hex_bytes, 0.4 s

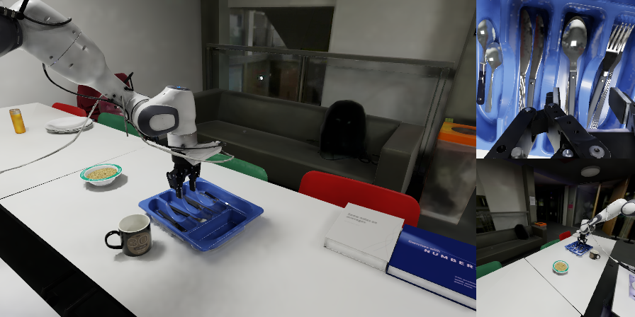R -158 512 855, 2 100 -2, -55 0 -83, 57. Camera 624, 1 41 91, 100 -2 0

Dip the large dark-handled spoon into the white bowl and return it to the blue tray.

81A79787180080080058C
